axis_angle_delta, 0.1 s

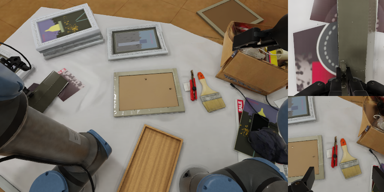R 374 -309 409, 48 0 -88, 1 -100 0, 88. L 380 535 73, 0 -1 -100, -47 -88 1, 9. Camera 81 -27 719, 42 1 -91, 2 -100 0

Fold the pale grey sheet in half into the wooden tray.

left position: -1.3 -2.4 3.4; gripper: 0.0
